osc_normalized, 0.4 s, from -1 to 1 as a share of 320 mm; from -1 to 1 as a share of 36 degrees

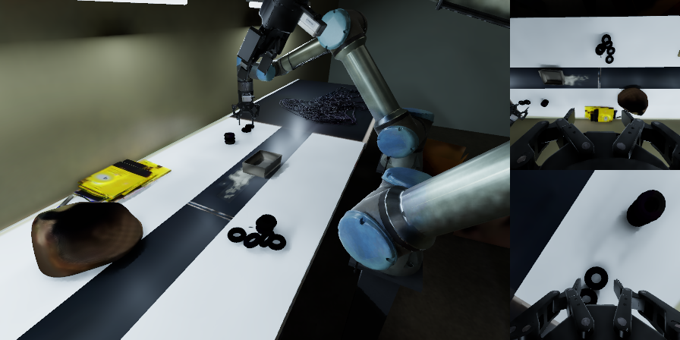R 739 -300 46, 0 0 -100, 82 57 0, 64. L 367 313 420, 47 -2 -88, 1 100 -2, 87. Camera 67 858 536, 41 -76 -50, -88 -47 0

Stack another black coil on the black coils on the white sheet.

[-0.001, 0.004, -0.037, 0.000, -0.004, 0.004, -0.45, 0.000, 0.000, 0.000, 0.000, 0.000, 0.000, -0.99]
